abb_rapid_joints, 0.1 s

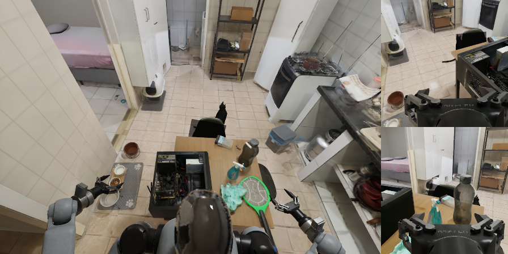R joints -105 68 99 116 30 -26 -73, 297 -456 310, 88 38 -28, 39 -92 0, 102. L joints 141 -53 -114 -121 -52 34 52, 303 473 325, 77 -29 -56, -37 -93 -2, 102. Camera -89 33 1241, 67 3 -74, 6 -100 2
T_ROB_R: MoveAbsJ [-105.2,67.8,98.9,116.4,30.3,-26.3,-72.6], vmax, fine, tool0;
T_ROB_R: g_MoveTo 101.8;
T_ROB_L: MoveAbsJ [141.1,-53.2,-113.7,-120.5,-51.9,33.8,52.4], vmax, fine, tool0;
T_ROB_L: g_MoveTo 101.8;

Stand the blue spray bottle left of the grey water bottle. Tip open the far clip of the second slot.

T_ROB_L: MoveAbsJ [141.3,-52.7,-113.5,-120.7,-51.2,32.8,52.7], vmax, fine, tool0;
T_ROB_L: g_MoveTo 62.1;
